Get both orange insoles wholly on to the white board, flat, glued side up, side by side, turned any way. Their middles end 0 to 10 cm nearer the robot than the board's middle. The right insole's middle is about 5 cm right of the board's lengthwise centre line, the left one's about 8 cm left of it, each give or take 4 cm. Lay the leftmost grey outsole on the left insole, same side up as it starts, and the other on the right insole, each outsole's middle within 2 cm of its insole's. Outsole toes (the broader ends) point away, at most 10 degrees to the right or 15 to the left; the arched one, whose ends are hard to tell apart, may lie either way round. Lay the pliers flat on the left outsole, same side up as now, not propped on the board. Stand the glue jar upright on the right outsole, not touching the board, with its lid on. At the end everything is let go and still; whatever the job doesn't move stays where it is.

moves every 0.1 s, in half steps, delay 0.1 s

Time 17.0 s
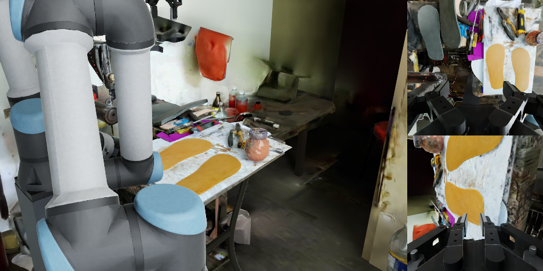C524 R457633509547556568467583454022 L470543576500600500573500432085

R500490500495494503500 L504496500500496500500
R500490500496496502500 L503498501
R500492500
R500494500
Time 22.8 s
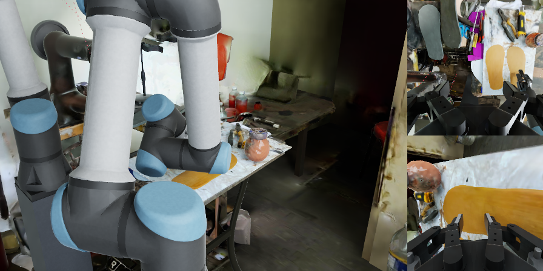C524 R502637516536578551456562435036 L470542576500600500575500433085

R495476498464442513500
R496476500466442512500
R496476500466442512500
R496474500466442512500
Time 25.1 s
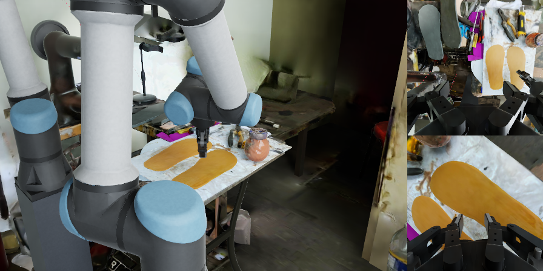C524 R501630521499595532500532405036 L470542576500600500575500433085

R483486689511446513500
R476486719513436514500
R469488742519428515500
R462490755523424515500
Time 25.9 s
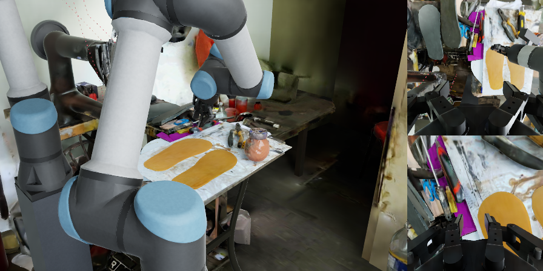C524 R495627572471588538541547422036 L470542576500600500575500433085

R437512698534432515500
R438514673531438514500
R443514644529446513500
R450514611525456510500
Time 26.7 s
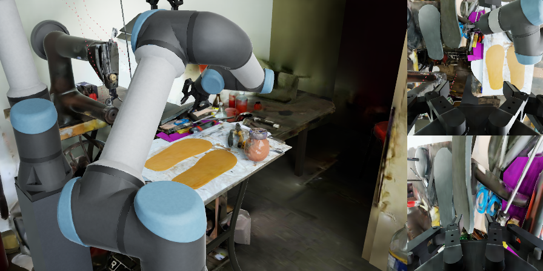C524 R484628609446575538563566459036 L470542576500600500575500433085

R491510504
R492508502
R494508501
R496508500
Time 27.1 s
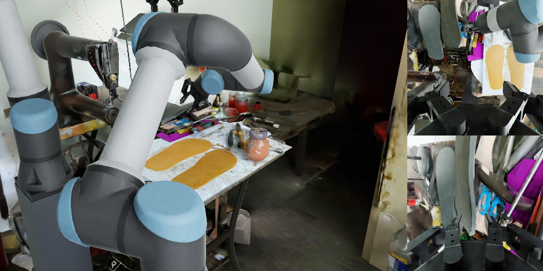C524 R483628609445574538563567461036 L470542576500600500575500433085

R497506499
R499504498
hold
hold
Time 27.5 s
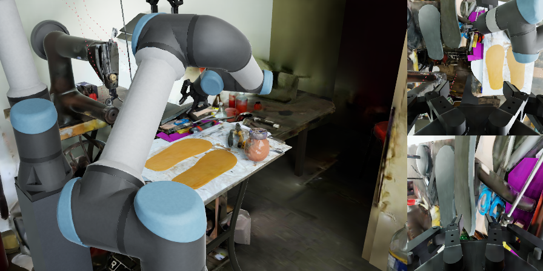C524 R483629609445575538563567461036 L470542576500600500575500433085

hold
R495510504
R488518508500498500500
R482528513502496499500
R478532515
R477534518502494499500
R479532517502494499500
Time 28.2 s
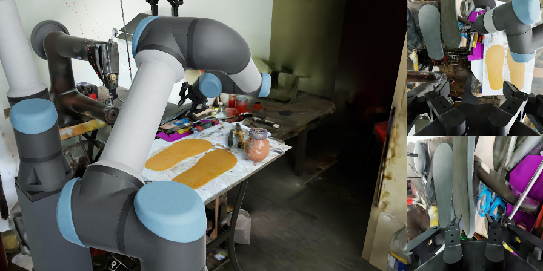C524 R481632611445575537564567462036 L470542576500600500575500433085

R476530519
R472528520
R474522519
R474520519
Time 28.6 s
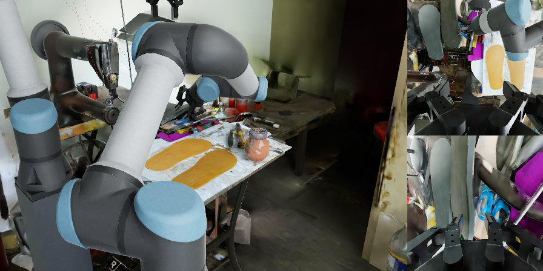C524 R478636613444575536565566463036 L470542576500600500575500433085

R476518519
R478514515
R484510512
R489506510503500501464
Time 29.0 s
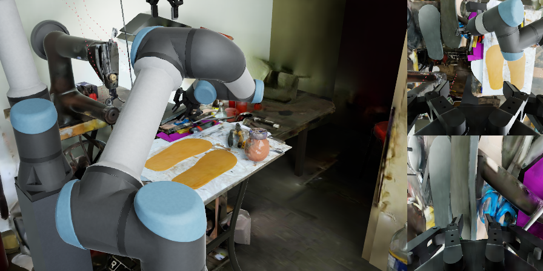C524 R475639614444575536565566463036 L470542576500600500575500433085

R495502507503500501464
R498500505502500499464
hold
R499498503500502500475
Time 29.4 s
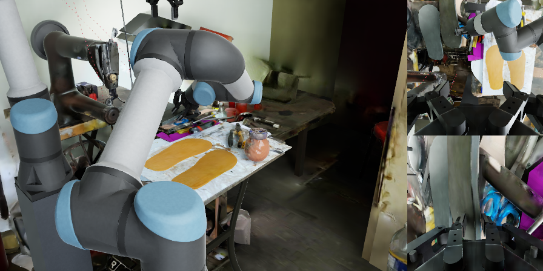C524 R474639615444574537565567464024 L470542576500600500575500433085

R500500500500502500476
R500502500500502500476
R500502500500500500477
hold
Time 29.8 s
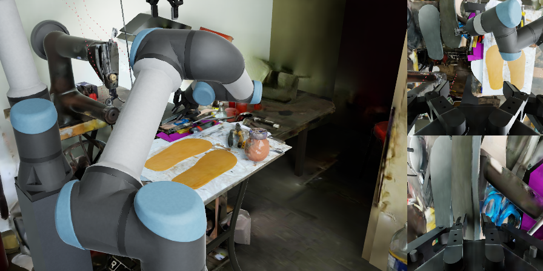C524 R474639616444574537565567464023 L470542576500600500575500433085

hold
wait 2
R497490499
R496478502
R495468503
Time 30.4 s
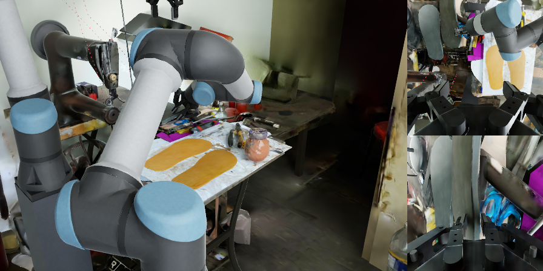C524 R474638615444574537565567464023 L470542576500600500575500433085

R493456504
R492448506
R494452505
R495448504
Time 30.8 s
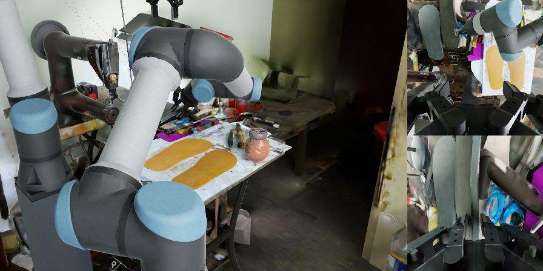C524 R473635616444575536565566463020 L470542576500600500575500433085

R495446504502500499480
R498440505503500501480
R498436505503500501480
R498434505
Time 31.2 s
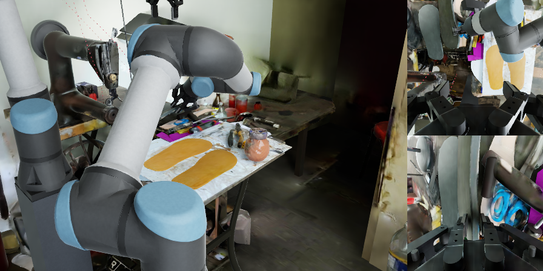C524 R473632616444575536565566463020 L470542576500600500575500433085

R498432505
R498434505
R497446504
R497458504
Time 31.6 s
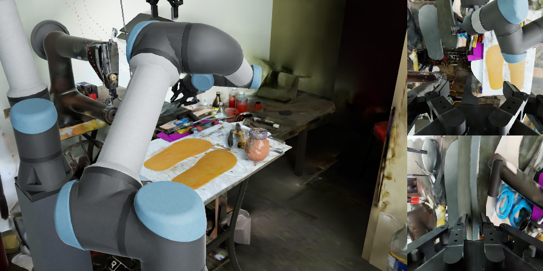C524 R473625616444575536565566463020 L470542576500600500575500433085

R497468504
R497474504
R497478504
R497480504
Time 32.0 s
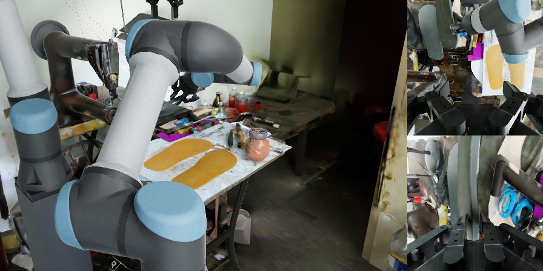C524 R473623616444575536565567463020 L470542576500600500575500433085

R499486503
R500492500
R500498500
hold
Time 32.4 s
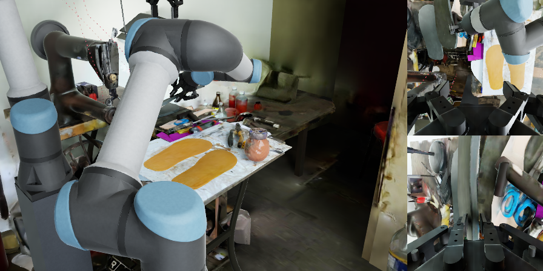C524 R472621616444574537565567464020 L470542576500600500575500433085

R500504500
R502506499
R502504499
R502504499
R502504499
R500504500
R500504500
R500504500
R506504495
R521504483
R544504463497500499490
R572500438496500502490
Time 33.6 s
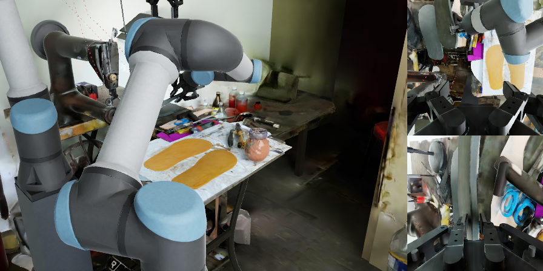C524 R473622615444574537565567464020 L470542576500600500575500433085

R597496408
R617496376495500504490
R631496345496500506490
R636496313495500509490
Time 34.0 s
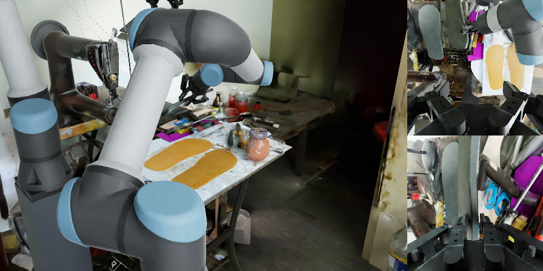C524 R486622604443574535564567462020 L470542576500600500575500433085

R632498284496502511490
R621498260497502512490
R587498308500502509490
R570500297501502511490
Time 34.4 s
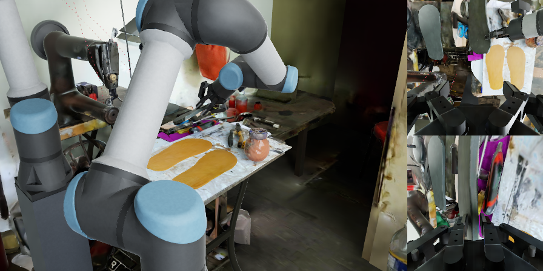C524 R501623578440573534561569461020 L470542576500600500575500433085

R552502283502504513490
R538506259503506516490
R518508242506506517490
R506506299506506513490
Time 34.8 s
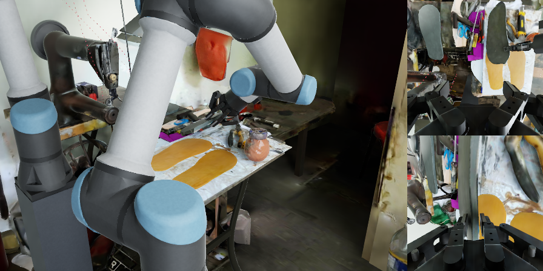C524 R508624552437569535557572460020 L470542576500600500575500433085

R490510302506506513490
R473512308509508513490
R458514305509508513490
R445516311510510515490
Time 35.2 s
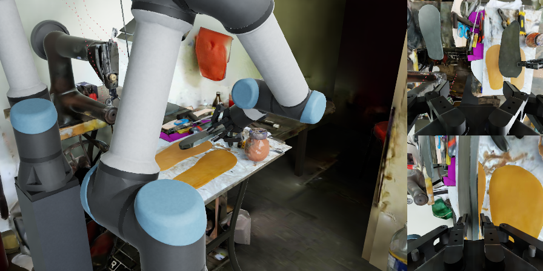C524 R507625530435565538552576461020 L470542576500600500575500433085

R438516328511510513490
R437516353510508511490
R443514383509508509490
R455510417506506508490
